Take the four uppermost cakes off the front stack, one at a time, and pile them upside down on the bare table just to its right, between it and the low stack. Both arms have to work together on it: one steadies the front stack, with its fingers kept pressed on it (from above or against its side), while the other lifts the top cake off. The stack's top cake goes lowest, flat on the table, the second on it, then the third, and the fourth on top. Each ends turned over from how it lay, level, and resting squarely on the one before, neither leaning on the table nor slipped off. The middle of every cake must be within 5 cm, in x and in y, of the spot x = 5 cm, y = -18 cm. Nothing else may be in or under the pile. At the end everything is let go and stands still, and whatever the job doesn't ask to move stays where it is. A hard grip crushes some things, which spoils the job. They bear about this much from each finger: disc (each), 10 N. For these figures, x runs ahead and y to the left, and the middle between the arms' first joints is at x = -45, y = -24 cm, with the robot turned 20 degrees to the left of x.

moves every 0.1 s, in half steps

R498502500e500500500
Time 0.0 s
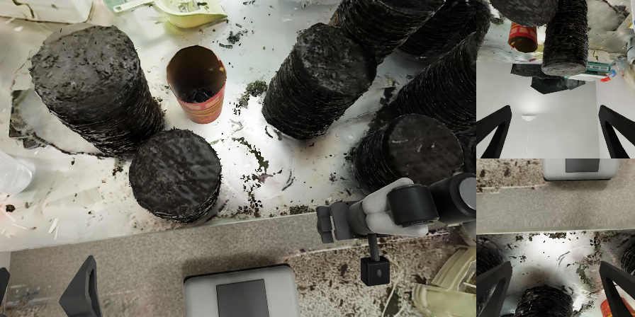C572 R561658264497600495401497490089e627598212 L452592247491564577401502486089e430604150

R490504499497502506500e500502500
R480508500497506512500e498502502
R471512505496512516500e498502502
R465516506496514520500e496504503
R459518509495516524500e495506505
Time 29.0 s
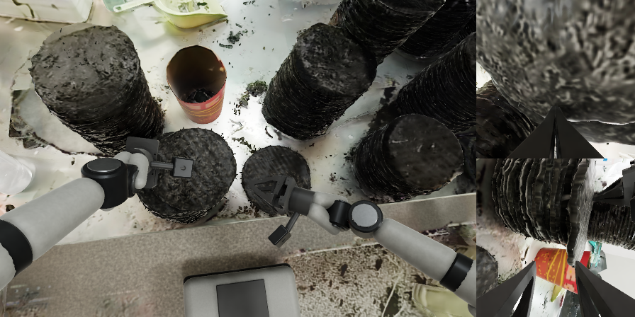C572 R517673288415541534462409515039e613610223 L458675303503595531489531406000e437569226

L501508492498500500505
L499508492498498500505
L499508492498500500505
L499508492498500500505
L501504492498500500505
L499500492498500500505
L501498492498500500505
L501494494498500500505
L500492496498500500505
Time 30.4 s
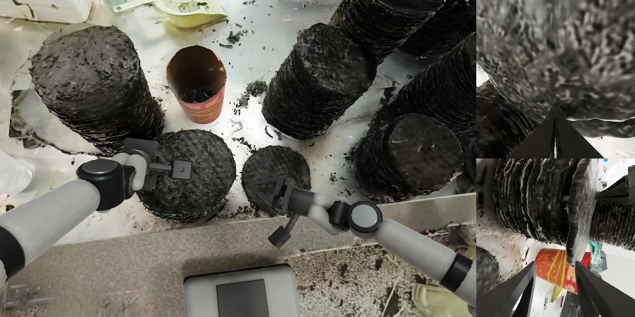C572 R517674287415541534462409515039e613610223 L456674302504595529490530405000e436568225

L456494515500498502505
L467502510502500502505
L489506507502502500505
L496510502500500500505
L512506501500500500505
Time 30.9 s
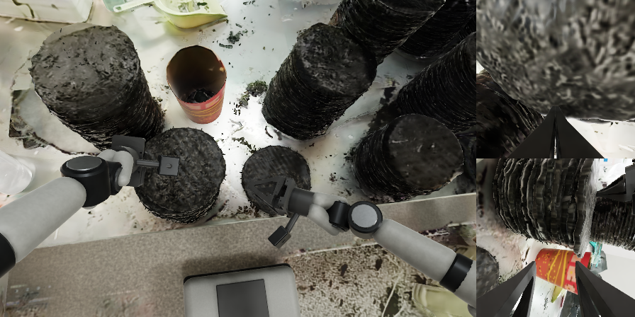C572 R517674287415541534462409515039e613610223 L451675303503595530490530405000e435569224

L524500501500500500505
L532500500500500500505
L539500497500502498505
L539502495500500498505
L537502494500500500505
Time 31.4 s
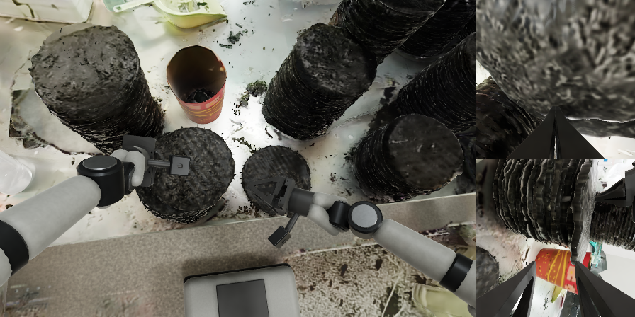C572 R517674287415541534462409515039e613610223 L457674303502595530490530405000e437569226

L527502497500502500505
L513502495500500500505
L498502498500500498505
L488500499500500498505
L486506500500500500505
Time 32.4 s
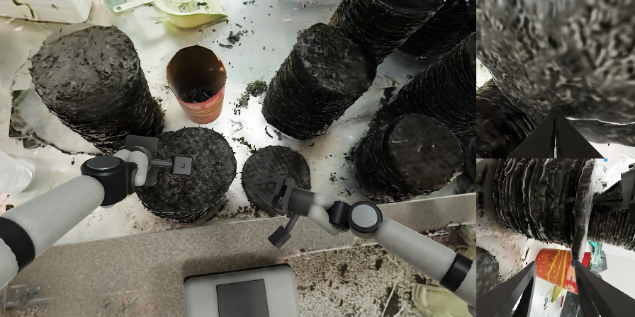C572 R517674287415541534462409515039e613610223 L457676304503595531490531405000e437570226

L499508494498500502505
L501508492498500500505
L501508492498500500505
L501508494498500500505
L501508492498500500505
L499508492498500500505
L499504492498500500505
L499502492498500500505
L501498494498500500505
L501496494500500502505
L501494494500500502505
L503494494498500500505
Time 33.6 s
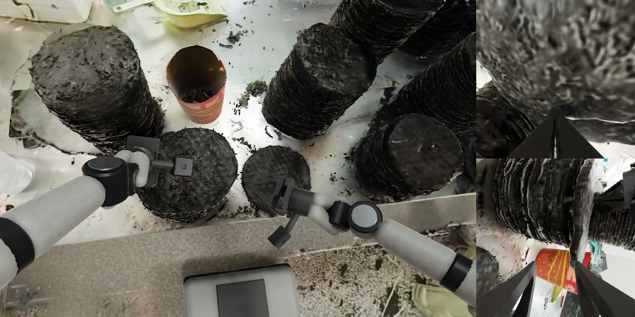C572 R517674287415541534462409515039e613610223 L458675304503595531489531405000e437569226

L509496493498500500505
L515496494500500500505
L521496492500500500505
L523498491500500500505
L521498492500500500505
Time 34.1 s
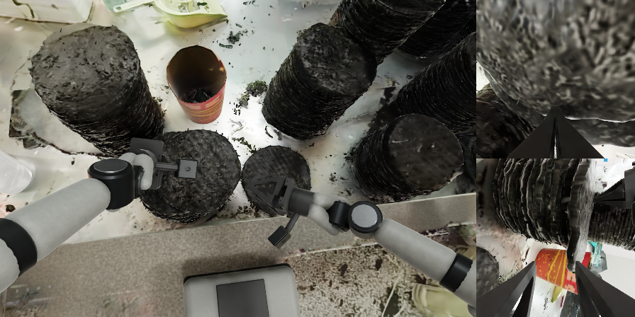C572 R517674287415541534462409515039e613610223 L460675302502595530490530405000e437569226

L521498494500500500505
L513496495500500500505
L510496497500500498505
L506490501500500498505
L504486500500500498505
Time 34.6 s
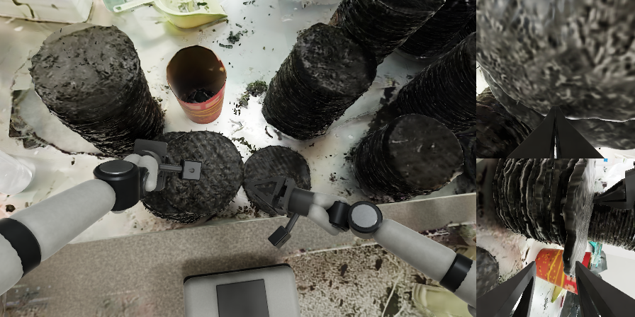C572 R517674287415541534462409515039e613610223 L462675301502595530490530405000e438568226

L502484502500500500505
L500482504500500500505
L485486508500500500505
L473490511500500500505
L475500511500500500505
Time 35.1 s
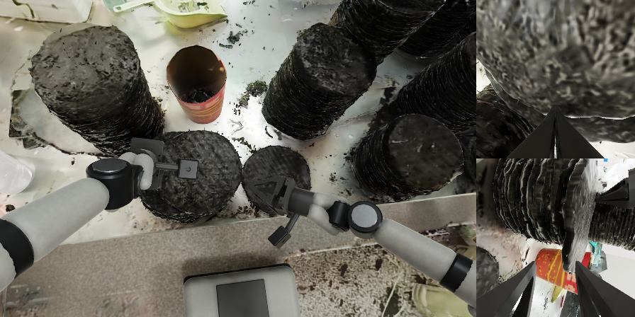C572 R517674287415541534462409515039e613610223 L460674302503595530490530405000e437567226

L485506508502500500505
L498510504502500500505
L500514502500500500505
L500514502500500500505
L502514502500500500505
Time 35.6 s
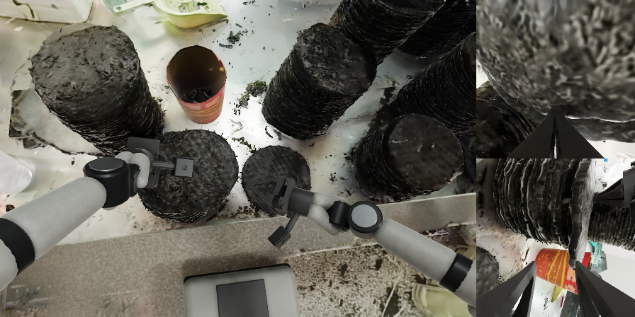C572 R517674287415541534462409515039e613610223 L458675303503595530490530405000e437569226

L504510500500500500505
L504508497500502500505
L502506496500502500505
L502506496500500500505
L503506494498500498505
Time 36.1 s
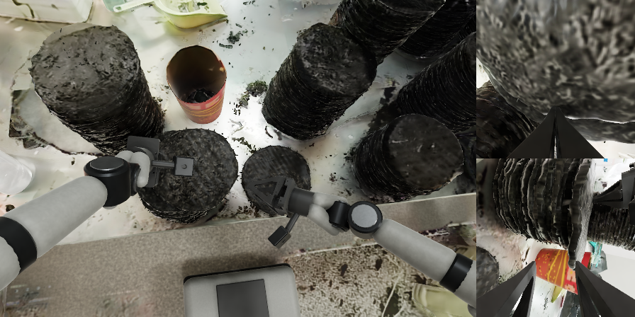C572 R517674287415541534462409515039e613610223 L458676304502595531490531405000e437570226

L503506494498500500505
L503506494498502500505
L502506496500502500505
L502502496500500500505
L503500494498500500505
L503496494498500500505
L503492494500502500505
L502492496500500498505
L500490498500500500505
L498488500500500500505
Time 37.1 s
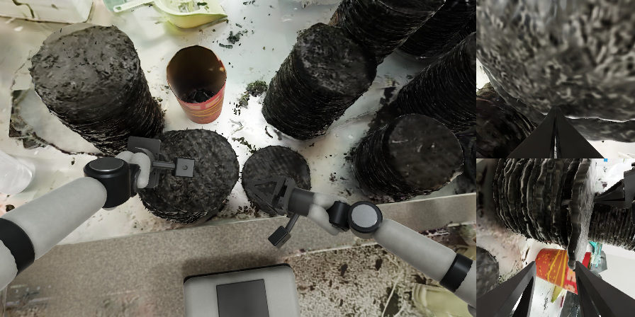C572 R517674287415541534462409515039e613610223 L459675303503595531489531405000e437569226

L496484500500500500505
L482488502500500500505
L469490504500500500505
L467496506500500500505
L473498509500500500505
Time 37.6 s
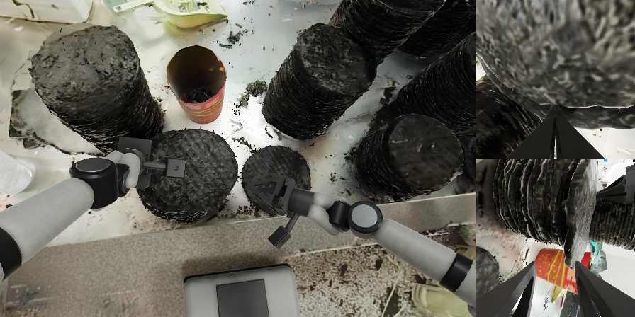C572 R517674287415541534462409515039e613610223 L454674303503595530490530405000e436568225

L489496511502500500505
L496498503500500500505
L500496502500500500505
L498494504500500500505
L499494506502500500505
L499492506502500500505
L500494504502500500505
L500494504500500500505
L500496502500500500505
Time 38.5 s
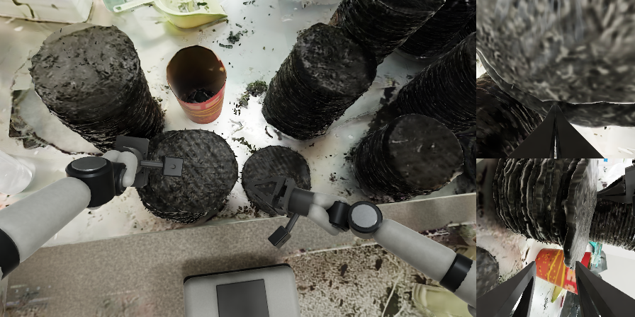C572 R517674287415541534462409515039e613610223 L453675303503595530490530405000e435569224

L500498502500500500505
L500498502500500500505
L500502502500500500505
L500506502500500500505
L500510498500500500505
L502514496500502500505
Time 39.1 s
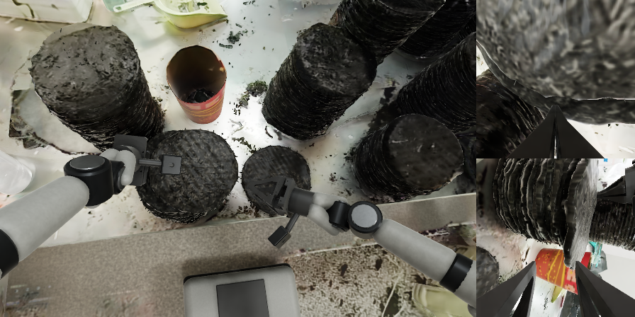C572 R517674287415541534462409515039e613610223 L452674304503595530491530405000e435569224

L504516497500502500505
L502514498500500500505
L500500500500500500505
L500500500500500500505
L500500500500500500505
L502502498500500500505
L504500498500500500505
L506498499502500498505
L510498499502500500505
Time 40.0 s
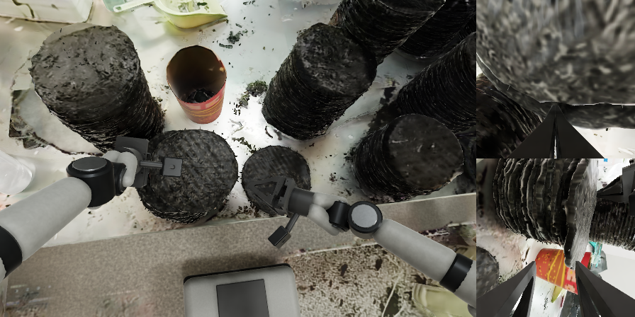C572 R517674287415541534462409515039e613610223 L452676303503596529490530405000e436570225

L516500498500500500505
L518500498500500500505
L519502496500500500505
L519502496500500500505
L518502498500500500505
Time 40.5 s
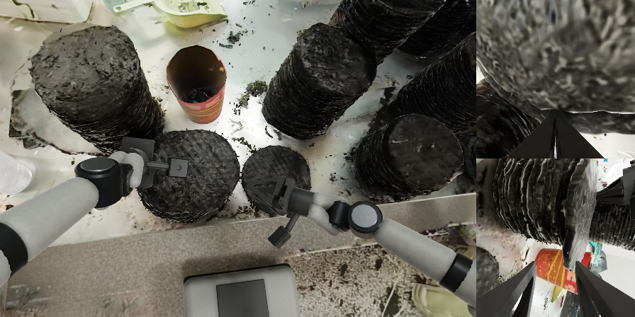C572 R517674287415541534462409515039e613610223 L456676303503596529490530405000e436569225

L518502498500500500505
L519502496502500500505
L517502496502500500505
L517502496500500500505
L510502499500498500505
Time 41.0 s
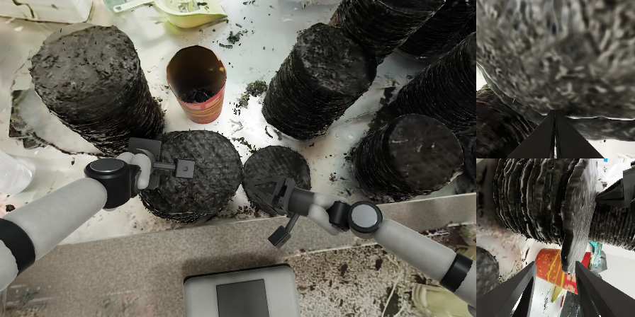C572 R517674287415541534462409515039e613610223 L459676302503595530489530405000e437569226

L506502499500500500505
L502502498500500500505
L502502498500500500505
L502502498500500500505
L502502498500500500505
L500500500500500500505
L498496500500500500505
L490496501500500500505
L482496500500500500505
L480498502500498500505
L482498502500500500505
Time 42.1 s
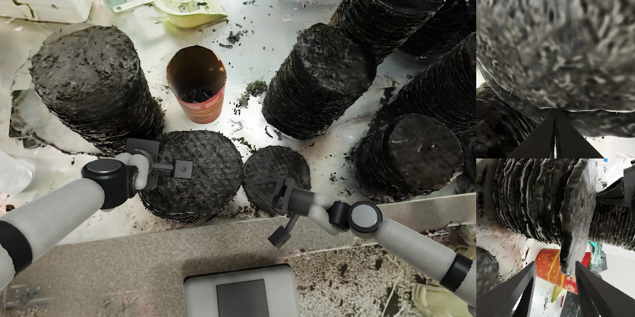C572 R517674287415541534462409515039e613610223 L458675302503595530490530405000e437569226

L489502505502500500505
L492506503500500500505
L496508502500500500505
L498510500500500500505
L500508498500500500505
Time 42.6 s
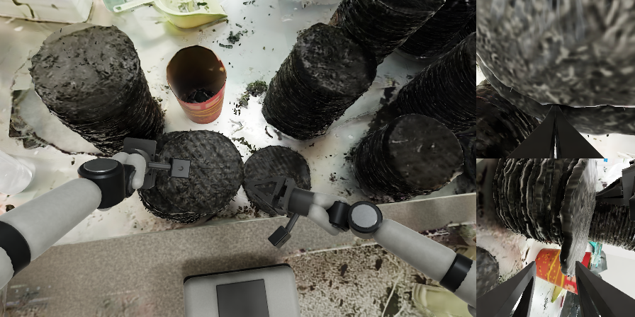C572 R517674287415541534462409515039e613610223 L456676303503595530490530405000e436570226

L498506500500500500505
L498504500500500500505
L498504500500500500505
L500504500500500500505
L500504500500500500505
L498502500500500500505
L498502500500500500505
L500500500500502500505
R479502510501500508500 L500502500500500500505
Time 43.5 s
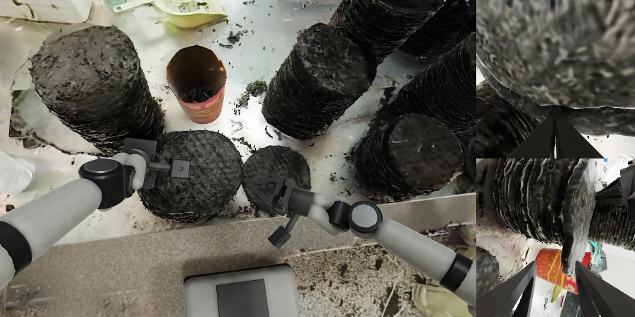C572 R517674287415541534462409515039e612612223 L456677303503595530490530405000e436570226

R457504519504500515500 L500502500500500500505
R437502523508498521500 L500502500500500500505
R431498524509498523500 L500500500500500500505
R443496523508500519500e448562494 L502500500500500500505
R454494517504500517500e455556487 L500502500500500500505
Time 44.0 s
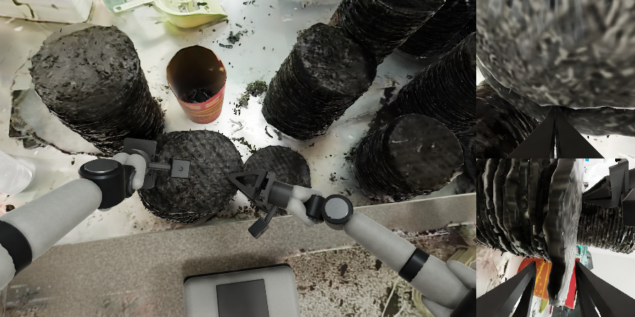C572 R504674294410526536476403509039e602622224 L456677303503595530490531405000e436570226

R473488507501500508494 L500500500500500500505
R482482498500500502494 L500500500500500500505
R492468501500500500488 L500500500500500500505
R498464504500500500492e509504489 L500500500500500500505
R500468504500500500487e508506487 L500500500500500500505
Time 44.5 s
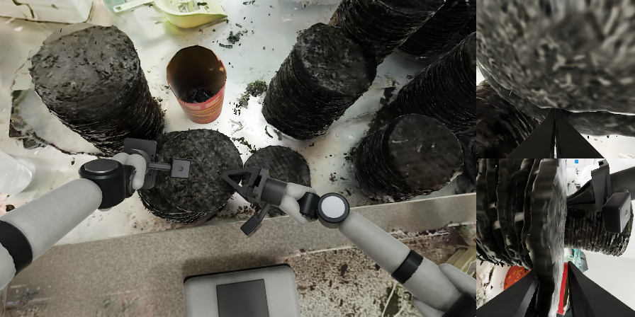C572 R500668294409523536479403508023e600625223 L456677303503595530490531405000e436570226

R502472504500502502492 L500500500500500500505
R500492496498500500488 L500500500500500500505
R500500498498500500493 L500500500500500500505
L500500500500500500505
L500500500500500500505
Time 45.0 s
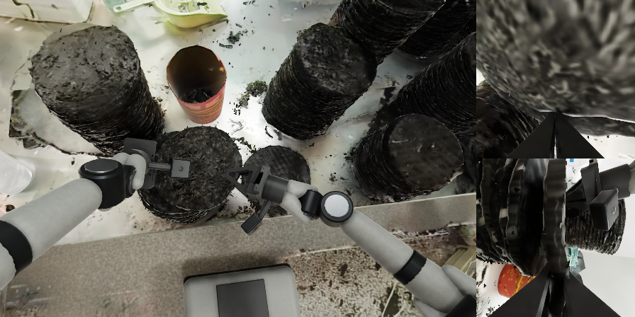C572 R500665294409522536479402507008e601626222 L456677303503595530490531405000e436570226

L500500500500500500505
L500500500500500500505
L500500498500500500505
L500500500500500500505
L500500500500500500505
L500500500500500500505
R502500500500500500508 L500500500500500500505
R502500500500500500508 L500500500500500500505
R500500502500500500505 L500500500500500500505
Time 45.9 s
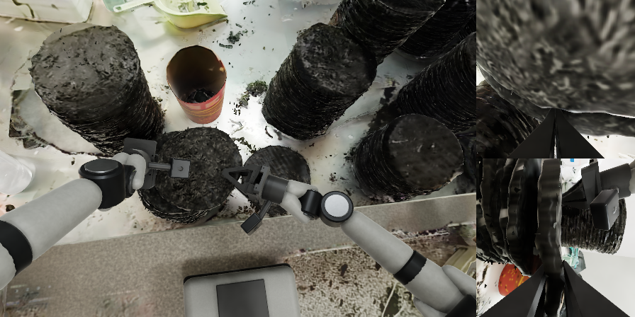C572 R500666294409522536479403508015e601626222 L456677303503595530490531405000e436570226

R500500500 L500500498500500500505
L500500500500500500505
L500500500500500500505
R502500502500500500493 L500500500500500500505
R500500500500500500493 L500500500500500500505
L500500500500500500505
L500500500500500500505
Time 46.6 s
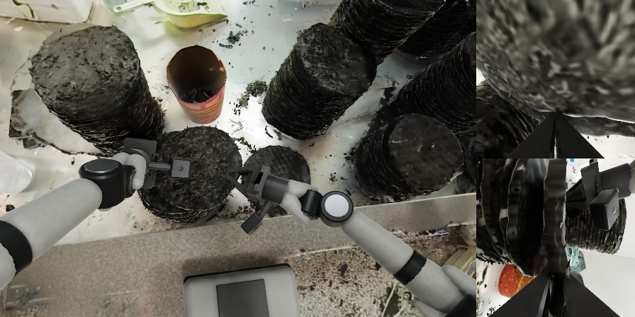C572 R500665294409522536479403508007e602625221 L456677303503595531490531405000e436570226

L500500500500500500505
L500500500500500500505
L500500500500500500505
L500500500500500500505
L500500500500500500505
L500500500500500500505
R523490497 L500500500500500500505
R543482491500502500500 L500500500500500500505
R583468482498504500500 L500500500500500500505
R611460477498508500500 L500500500500500500505
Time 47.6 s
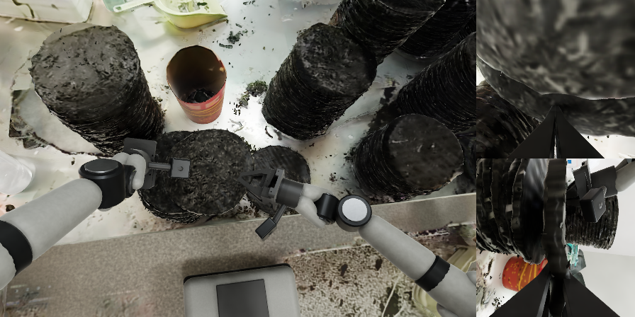C572 R510661291409523536479403510007e610619218 L456677303503595531490531405000e436570226

R634470478492518501500e589432444 L500500500500500500505
R636488472483524504500e580428441 L500500500500500500505
R613506463462528514500 L500500500500500500505
R593512463447532520500 L500500500500500500505
R571504476447536524500 L500500500500500500505
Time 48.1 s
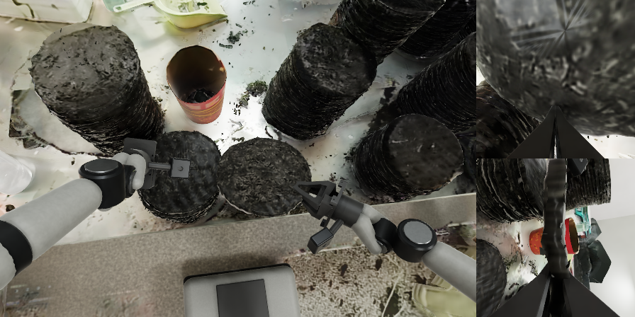C572 R538657285417525550496408540007e626601208 L456677303503595531490531405000e436570226

R555500478448536528500 L500500500500500500505
R547506481448536530500 L500500500500500500505
R540504483448534530500 L500500500500500500505
R532500488452534533500 L500500500500500500505
R527498491454536535500 L500500500500500500505
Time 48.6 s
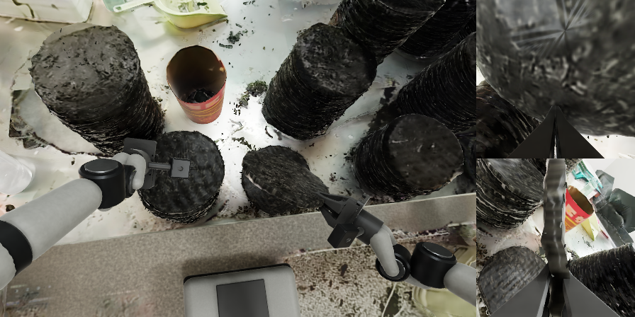C572 R548658282426529561532435569007e629590207 L456677303503595531490531405000e436570226

R515498494455536539500 L500500500500500500505
R506498497457534541500 L500500500500500500505
R500500502459534543500 L500498500500500500505
R495504505458534545500 L500496500500500500505
R495512507460534548500 L500494500500500500505
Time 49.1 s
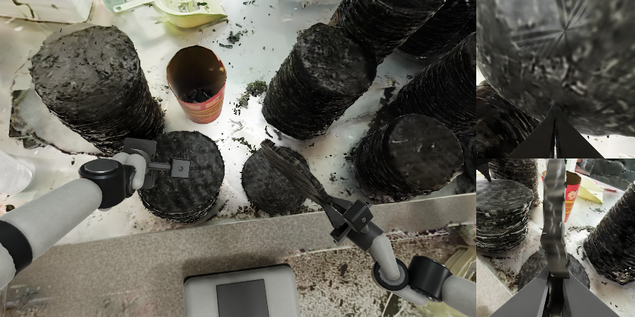C572 R550659282438531572572488568007e629591206 L456677303503595531490531405000e436570226

R491514509462532550500 L500492500500500500505
R493524509462532550500 L500494498498500500505
R493532509462532550500 L500494498498500500505
R493536509466532552500 L500490500500500500505
R491536511465532554500 L500486498500500500505
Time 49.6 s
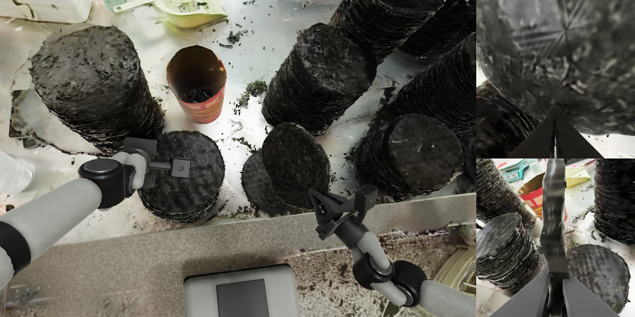C572 R549665285446529579582542540007e627601204 L457676303503595531489531406000e436569225

R491540509467532555500 L498480500500500500505
R490538513469532555500 L498476502500500500505
R491540511471534555500e475554491 L482480498498500500505
R490538513473536555500e473554489 L471488490498500502505
R485544510475534557500 L457496487498498502505
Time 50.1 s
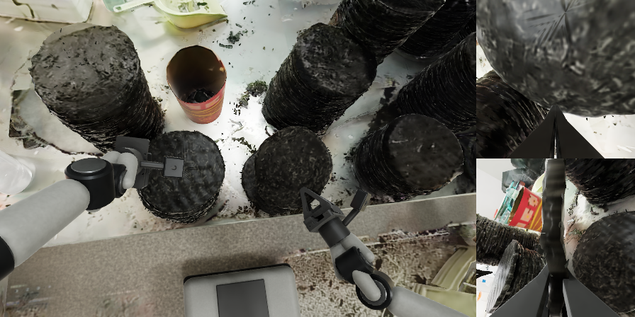C572 R548674287456528585561579505007e622613202 L454673302503595531490531405000e435567224

R482544514481534558500 L457496487500500500505
R485568510481536558500 L453496486500500500505
R479584506481536558500 L453496488500500500505
R482594502485526543500 L463494492500502500505
R482592498490516529500 L467494492500502500505
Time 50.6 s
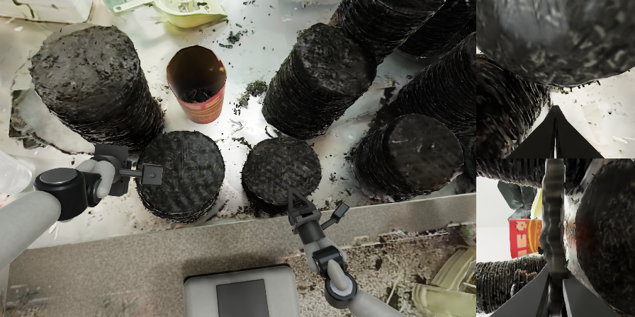C572 R544693290470525592514597479007e609632194 L443674298504595530490531405000e431567219

R492568501496508516500 L478492499500500500505
R494544501499506510500 L490492503500500500505
R494518501 L498492504500500500505
R496504503 L500494502500500500505e505490505
L500492504500500500505e505490505
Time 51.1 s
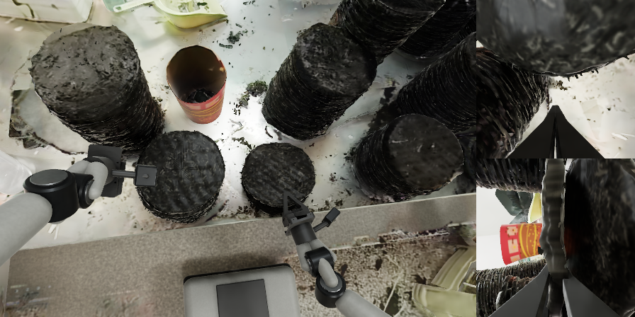C572 R543701290472524593507597477007e603637193 L440673297503595530490530405000e430567218

L500494504500502500505
L502494504500502500505
L500496502500500500505
L500498502500500500505
L500500500500500500505
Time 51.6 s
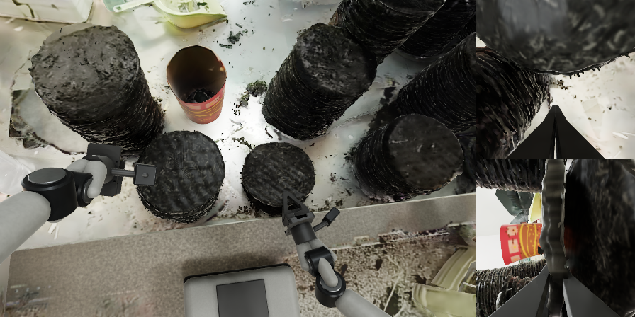C572 R543701291472524593507597477007e603637193 L440673298504595530490530405000e430566218

L500500500500500500505
L500500500500500500505
R500500500500500500517 L507498507500500500505
R500500500500500500517 L514496516500500500505
R500508500485498494518 L516498520500500500505
R500514502469500490509 L514506516498500502505
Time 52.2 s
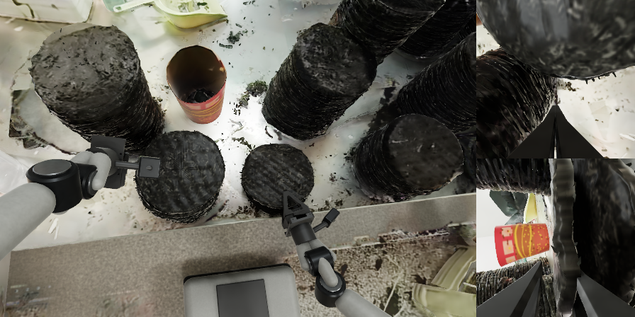C572 R543704290473532591509595470029e603637194 L443671302504595532489532406000e432566220

R497512506463500488513 L506524503496498502505
R499506510465500488509e501494526 L502532498498498500505
R502510500467500488505e502494520 L497532494498498500505
R503510492471500490500 L499530494498500500505
R508500483487500494500 L504516500500500502505
